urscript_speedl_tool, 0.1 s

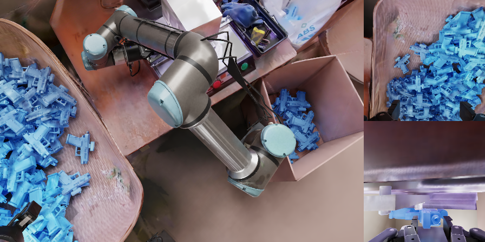R -59 989 543, 94 15 31, -31 -1 95, 42. L -408 718 -82, -34 89 29, -70 -3 -72, 88. Camera 1587, 0 97 23, 100 0 0

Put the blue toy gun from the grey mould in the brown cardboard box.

speedl(in_tool([-0.001, -0.003, 0.000, 0.00, 0.00, 0.00]), a=5) # right
rq_move(249) # right
speedl(in_tool([0.000, 0.000, 0.000, 0.00, 0.00, 0.00]), a=5) # left
rq_move(0) # left
